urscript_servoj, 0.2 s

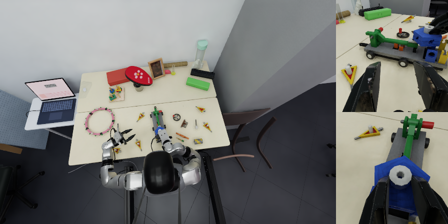R joints -30 -20 35 -40 78 55 -72, 267 4 101, 80 34 -50, 39 -92 -1, 25. L joints -11 60 -4 13 -51 -7 -69, 276 187 121, 49 -86 -14, -87 -49 0, 37. Camera 45 -41 994, 38 -2 -93, -9 -100 -2
servoj([-0.5204, -0.3471, 0.6039, -0.6997, 1.3568, 0.9662, -1.2581]) # right
rq_move(178) # right
servoj([-0.1848, 1.0488, -0.0619, 0.2224, -0.8963, -0.1190, -1.2024]) # left
rq_move(139) # left

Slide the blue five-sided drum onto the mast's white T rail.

servoj([-0.5288, -0.3494, 0.5974, -0.6920, 1.3620, 0.9680, -1.2571]) # right
rq_move(255) # right
rq_move(137) # left
